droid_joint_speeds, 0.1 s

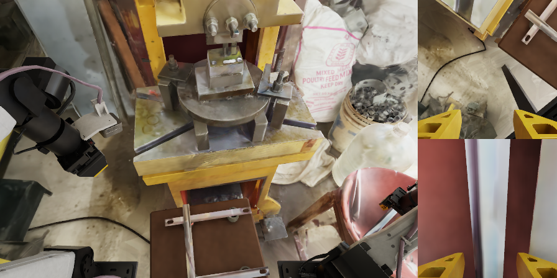R joints -59 147 82 -24 -1 -5, 211 -618 529, 3 -1 -100, -81 -58 -2, 39. L joints -2 71 72 -82 8 43, 213 244 896, 14 -15 -98, -71 -70 0, 39. Camera -59 -19 1347, 58 2 -81, 0 -100 -2

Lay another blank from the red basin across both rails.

[0.00, 0.01, 0.04, -0.03, 0.00, 0.00, 0.57, 0.00, 0.00, 0.00, 0.00, 0.00, 0.00, 0.57]
